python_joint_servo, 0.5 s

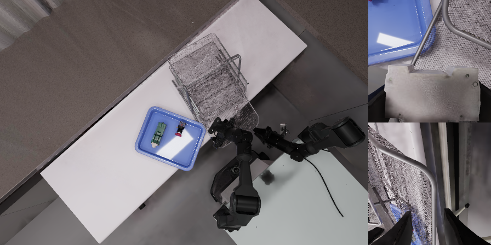R joints 83 93 -17 82 -56 82, 199 -105 68, 82 18 -54, -56 10 -82, 31. L joints -48 109 -81 22 59 -71, 334 54 120, 34 11 -93, 25 -97 -2, 74. Camera 347 258 1288, 11 -10 -99, -67 -75 0
right.servo_j([1.445, 1.618, -0.289, 1.431, -0.980, 1.431])
right.gripper.move(0.031)
left.servo_j([-0.846, 1.899, -1.418, 0.376, 1.027, -1.247])
left.gripper.move(0.074)

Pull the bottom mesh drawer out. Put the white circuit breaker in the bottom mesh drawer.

right.servo_j([1.312, 1.727, -0.269, 1.233, -0.966, 1.559])
left.servo_j([-0.959, 2.055, -1.470, 0.387, 0.941, -1.310])
left.gripper.move(0.039)
